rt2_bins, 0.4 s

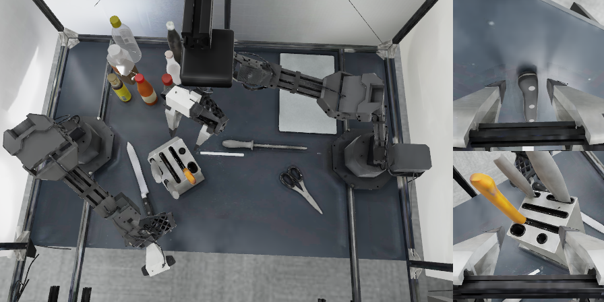R -44 86 303, -65 35 -67, 48 88 -1, 62. L -241 204 27, 15 7 -99, -41 91 0, 45. Camera -267 -27 1037, 26 1 -96, 5 -100 0

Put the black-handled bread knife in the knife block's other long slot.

0 128 128 128 128 128 128 1 128 128 129 128 128 129 71
